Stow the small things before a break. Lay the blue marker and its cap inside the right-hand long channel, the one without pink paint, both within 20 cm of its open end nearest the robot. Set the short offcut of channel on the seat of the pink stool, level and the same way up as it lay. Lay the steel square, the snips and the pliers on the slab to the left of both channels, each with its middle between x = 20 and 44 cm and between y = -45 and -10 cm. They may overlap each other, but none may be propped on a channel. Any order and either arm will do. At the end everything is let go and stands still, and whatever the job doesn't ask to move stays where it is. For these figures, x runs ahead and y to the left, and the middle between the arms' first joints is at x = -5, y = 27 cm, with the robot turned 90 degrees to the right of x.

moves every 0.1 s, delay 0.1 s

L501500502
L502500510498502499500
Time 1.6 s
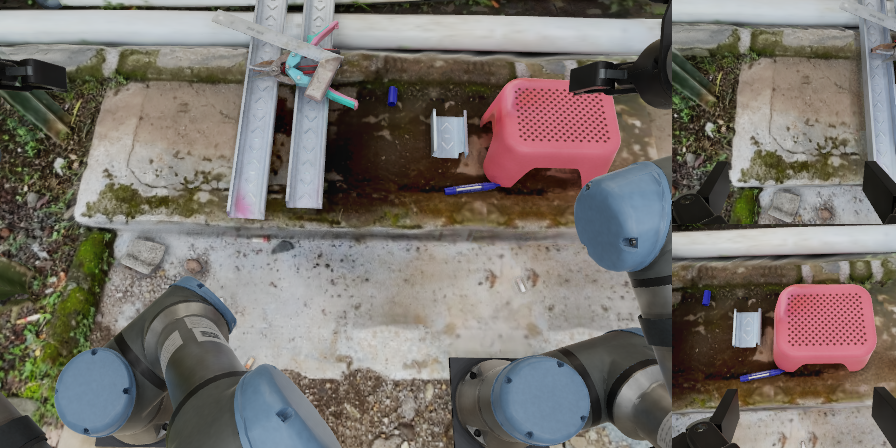C569 R584643350501588547600501495088 L396645356502589546600498499087

L505502521495503498500
L509504535492505497500
L517509547491506497500
L525515559489508498500
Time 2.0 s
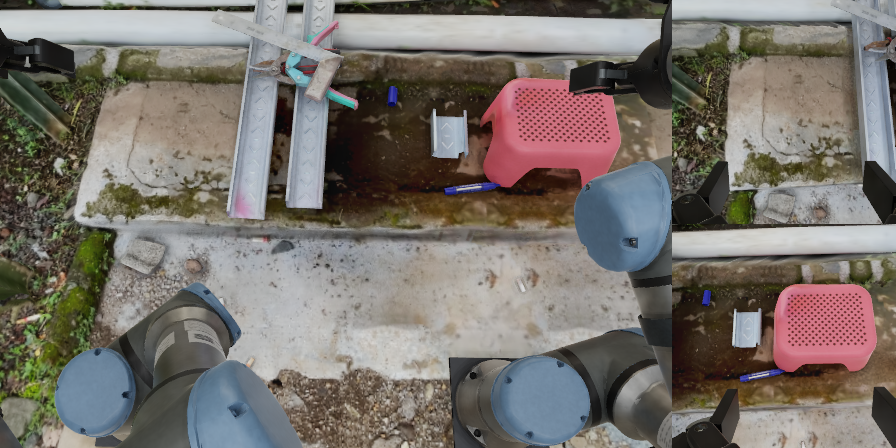C569 R584643350501588547600501495088 L399646364506591540600496495087

L537524568488509499500
L551534576486510501500
L567545579486511502500
L583556577487511504500
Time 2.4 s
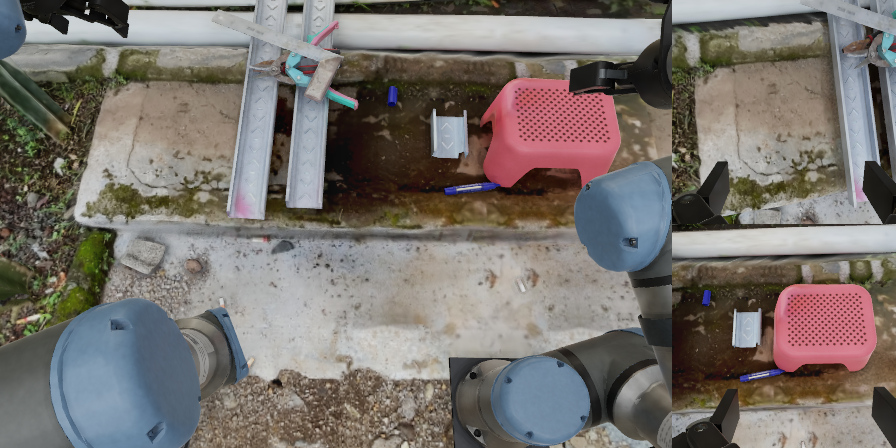C569 R584643350501588547600501495088 L413655388510596524599493484087

L597565570488511506500
L609573560489511508500
L614577547490510509500
L613578532492510509500
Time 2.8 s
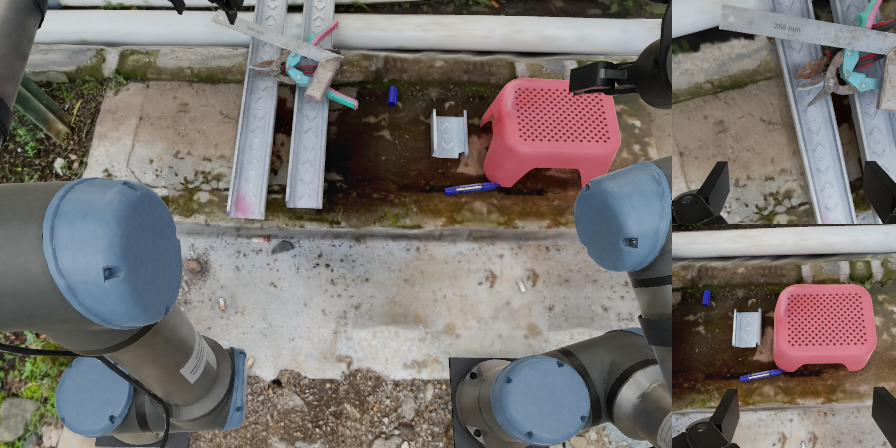C569 R584643350501588547600501495088 L448678412505600508596498471087

L604573518494508508500
L589564508496508507500
L568551501497505505500
L543533499499504504500
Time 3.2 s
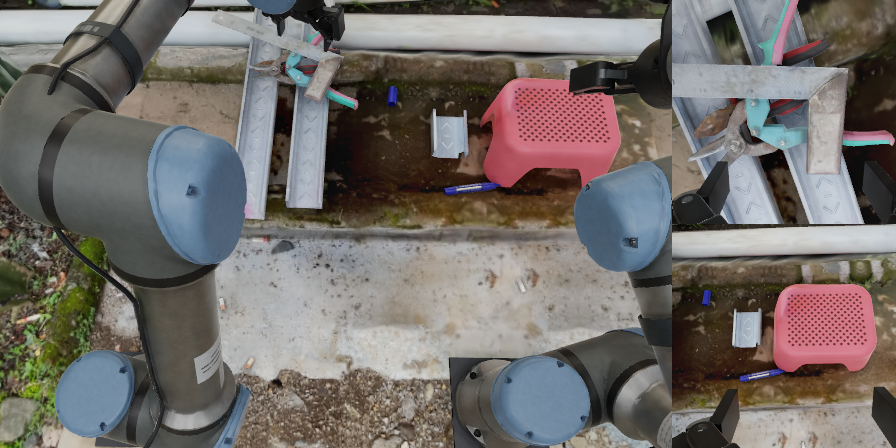C569 R584643350501588547600501495088 L484703418496600501592504461087

L519515499
L505504501
hold
hold
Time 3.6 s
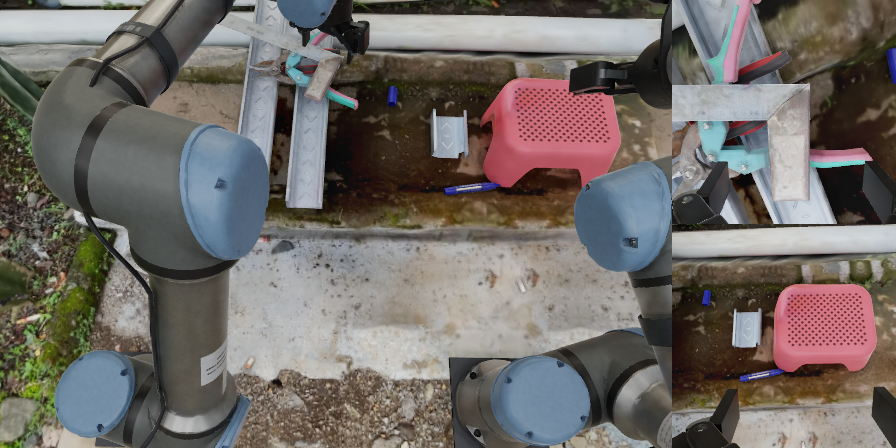C569 R584643350501588547600501495088 L492708418493600501591507459087

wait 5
L499506500500499500468
L499512501501499500468
L499517501502499500470
L499518502502500500487
